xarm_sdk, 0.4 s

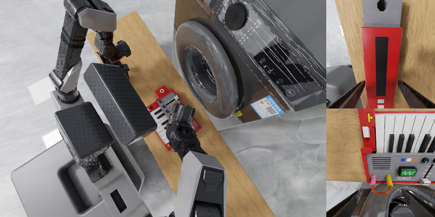R 335 -89 467, 48 1 -88, -2 100 0, 69. L 197 305 362, -3 -26 -96, 99 -15 1, 58. Camera 186 -105 1167, 13 19 -97, 83 -56 0
right.set_servo_cartesian([335.2, -88.5, 466.9, 179.8, 28.8, -178.8])
right.set_gripper_position(662)
left.set_servo_cartesian([196.7, 304.8, 361.8, 179.6, 15.4, 81.4])
left.set_gripper_position(551)

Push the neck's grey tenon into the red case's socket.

right.set_servo_cartesian([335.3, -88.6, 466.9, 179.8, 28.8, -178.8])
right.set_gripper_position(666)
left.set_servo_cartesian([196.1, 304.7, 361.4, 180.1, 15.3, 81.4])
left.set_gripper_position(277)
